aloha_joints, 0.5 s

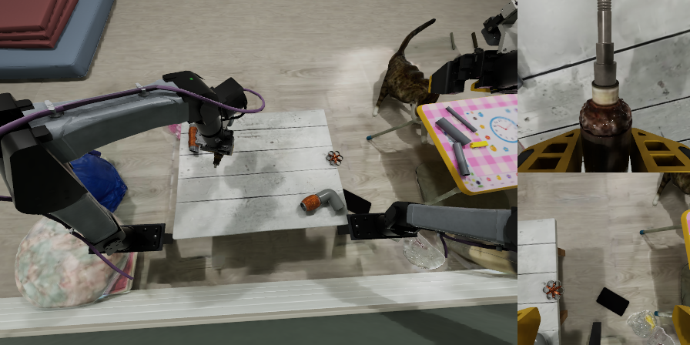R joints -12 77 97 -82 -5 -10, 275 -444 309, 48 -1 -88, -1 -100 1, 93. L joints -50 112 92 -67 -1 -37, 244 108 99, 4 -2 -100, -23 -97 1, 29. Camera -24 14 615, 34 -4 -94, -5 -100 2
[-0.881, 1.958, 1.604, -1.174, -0.020, -0.648, 0.31, -0.214, 1.340, 1.693, -1.438, -0.090, -0.180, 1.00]

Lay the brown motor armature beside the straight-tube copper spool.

[-0.697, 2.137, 1.706, -1.110, -0.044, -0.794, 0.00, -0.214, 1.340, 1.693, -1.438, -0.090, -0.180, 1.00]
